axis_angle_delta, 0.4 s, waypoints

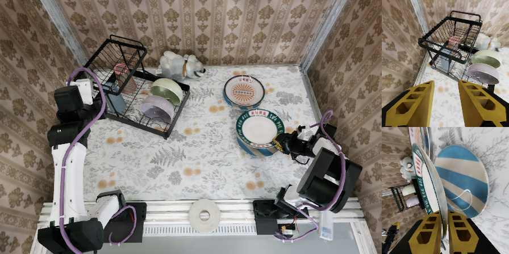R 258 -321 80, 55 58 -61, -44 -41 -79, 7. L 311 357 304, 81 13 -57, 15 -99 -1, 40. Camera -162 8 948, 50 2 -87, -1 -100 -3

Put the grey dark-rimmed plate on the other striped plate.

right position: -0.2 -0.5 -4.6; rotation: -0.44 0.75 -0.50 5.0; gripper: 0.0
left position: -0.2 0.0 -0.4; rotation: -0.02 0.98 0.20 0.9; gripper: 4.0
